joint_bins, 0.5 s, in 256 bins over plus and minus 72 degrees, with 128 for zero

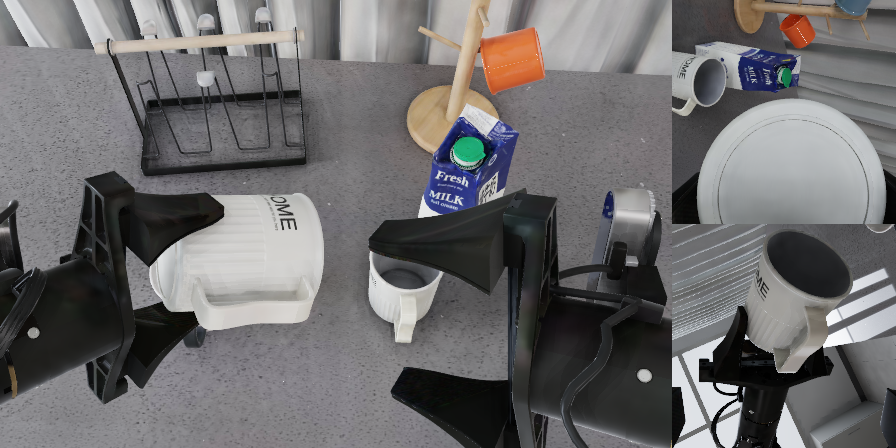R joints 20 74 -86 54 60 56, 251 -46 370, 37 87 -33, -44 -15 -89, 99. L joints -22 71 -77 -33 43 -63, 310 87 322, 64 -65 -42, 39 -20 90, 78. Camera 112 -10 683, 53 1 -85, 3 -100 0

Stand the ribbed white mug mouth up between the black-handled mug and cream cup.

128 128 128 128 128 128 255 130 114 144 99 126 131 94
